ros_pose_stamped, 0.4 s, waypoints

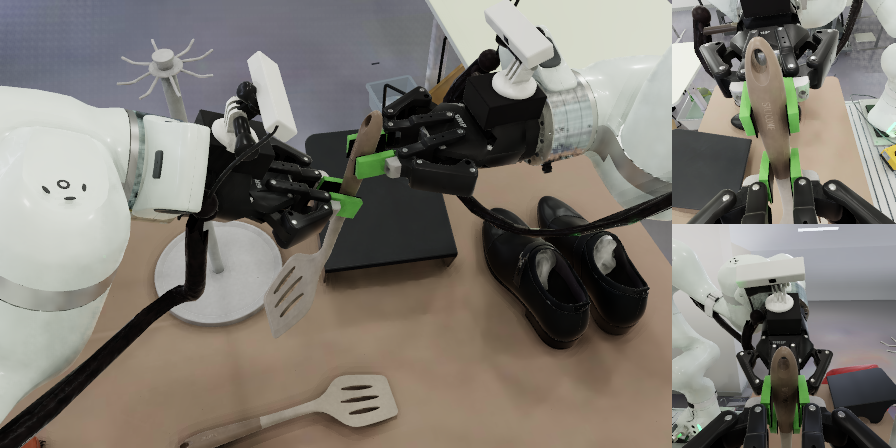R 402 -29 447, -8 100 2, 100 8 0, 24. L 400 -8 396, 7 -87 -48, -100 -8 0, 18. Camera -10 93 857, 63 -14 -76, -22 -97 0
right_pose: {position: {x: 0.4022, y: -0.0285, z: 0.4475}, orientation: {x: -0.475, y: -0.513, z: -0.486, w: 0.525}}
right_gripper: {position: 0.0243}
left_pose: {position: {x: 0.4005, y: -0.0080, z: 0.3958}, orientation: {x: 0.632, y: -0.584, z: 0.375, w: 0.345}}
left_gripper: {position: 0.0180}

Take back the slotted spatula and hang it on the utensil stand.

right_pose: {position: {x: 0.4010, y: -0.0287, z: 0.4474}, orientation: {x: -0.474, y: -0.515, z: -0.484, w: 0.526}}
right_gripper: {position: 0.0479}
left_pose: {position: {x: 0.4002, y: -0.0085, z: 0.3950}, orientation: {x: 0.630, y: -0.582, z: 0.379, w: 0.347}}
left_gripper: {position: 0.0000}
